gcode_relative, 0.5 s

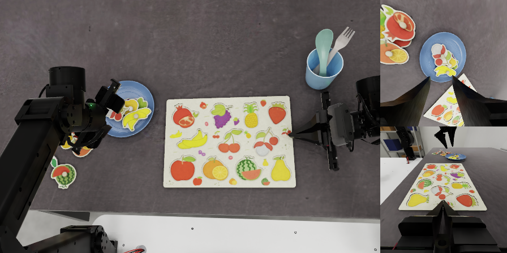R 263 -112 28, -3 91 -41, 100 3 -1, 0. L 286 286 80, 34 -13 -93, 74 -57 35, 46. Camera -3 1 842, 33 14 -93, 4 -99 -13

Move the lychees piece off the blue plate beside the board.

T2 G91 G1 X27.8 Y-21.5 Z-4.4 A5.2 B13.9 C-11.7 S50.3
